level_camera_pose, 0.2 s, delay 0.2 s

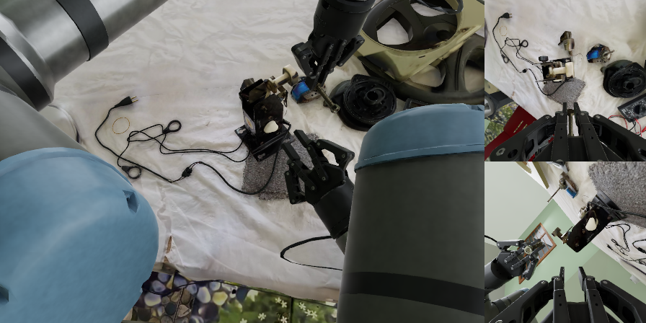R 54 546 298, -47 3 88, -62 70 -35, 29. L 96 517 409, -18 98 -13, 87 22 43, 15. Camera 742, -6 90 43, 100 7 0
R513637324453503588438570465029 L524629352482598487587522543015

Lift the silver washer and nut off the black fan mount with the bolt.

R514637324453503588438570465030 L544647346492599494588510545000
